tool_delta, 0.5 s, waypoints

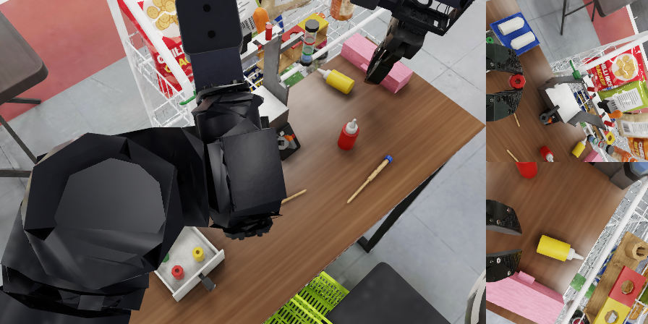R 265 683 595, -20 97 13, 32 -6 95, 23. L -30 445 279, -9 82 57, 99 0 16, 21. Camera 774, -1 87 49, 100 1 0

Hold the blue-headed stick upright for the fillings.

R450372492522495411499 L500500500500500500479
